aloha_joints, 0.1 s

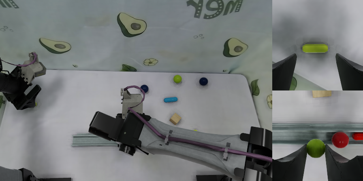R joints 68 106 75 -52 20 67, 156 8 58, 36 -1 -93, 0 -100 1, 32. L joints 17 100 65 -47 18 65, 310 383 46, 21 -27 -94, -75 -66 2, 73. Camera 42 2 729, 39 -2 -92, -2 -100 1
[0.300, 1.745, 1.131, -0.826, 0.320, 1.132, 0.84, 1.188, 1.858, 1.317, -0.900, 0.342, 1.169, 0.37]

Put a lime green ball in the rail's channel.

[0.310, 1.741, 1.134, -0.828, 0.354, 1.145, 0.84, 1.195, 1.858, 1.322, -0.904, 0.361, 1.187, 0.00]
